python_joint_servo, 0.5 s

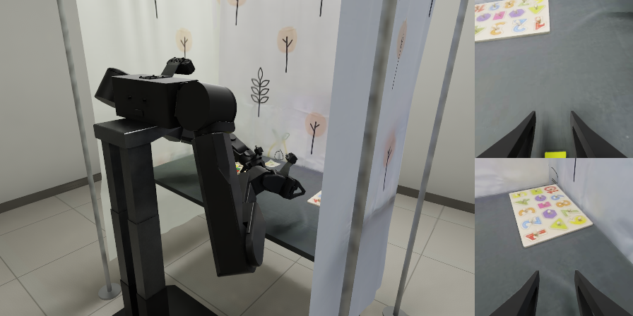R joints 13 25 21 -125 -1 -53 48, 332 -300 114, 82 -34 -45, -39 -92 0, 38. L joints 55 -17 -79 62 37 -43 -8, 463 -64 43, 2 -82 -57, -99 5 -10, 37. Camera -559 -776 589, 72 60 -34, 64 -77 0
right.servo_j([0.220, 0.441, 0.368, -2.190, -0.023, -0.918, 0.840])
right.gripper.move(0.038)
left.servo_j([0.964, -0.298, -1.377, 1.081, 0.645, -0.745, -0.137])
left.gripper.move(0.037)

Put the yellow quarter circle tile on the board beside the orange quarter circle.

left.servo_j([0.979, -0.298, -1.404, 1.057, 0.670, -0.777, -0.215])
left.gripper.move(0.038)
